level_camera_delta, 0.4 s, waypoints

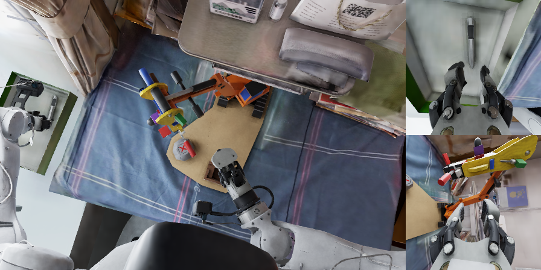R 38 923 101, -51 4 86, 13 -98 12, 40. L -503 1164 234, 4 98 21, 98 0 -19, 33. Camera 1192, 0 99 16, 100 0 0

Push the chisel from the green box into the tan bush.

R474537488516488480479 L501504502499501500501
